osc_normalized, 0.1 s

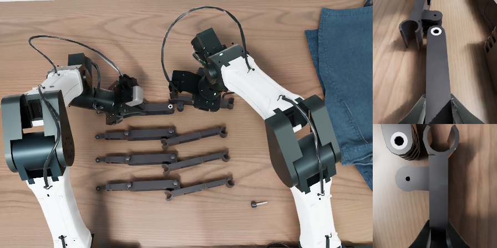R 409 2 31, 5 32 -95, 99 -14 0, 11. L 392 149 25, 1 -81 -59, -100 -2 1, 19. Camera 30 19 907, 34 1 -94, -2 -100 -2

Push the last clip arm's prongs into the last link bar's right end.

[0.000, 0.011, 0.002, 0.000, 0.000, 0.000, 1.00, 0.000, 0.000, 0.000, 0.000, 0.000, 0.000, 0.75]
